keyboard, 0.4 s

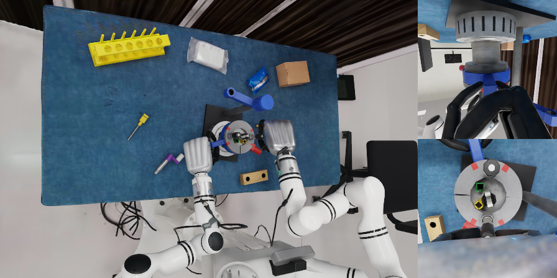R 531 770 68, -8 100 1, -3 -1 100, 18, tips -9 99 114, -28 115 144, -26 72 85, -38 80 64, -56 81 57. L 415 849 44, 92 22 33, -34 -1 94, 17, tips 21 98 106, 48 121 136, 41 79 83, 54 82 67, 68 86 54. Camera 967, 42 91 6, 91 -42 0

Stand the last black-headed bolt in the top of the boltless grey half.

R> f1 s1 e16 x18 L> x17
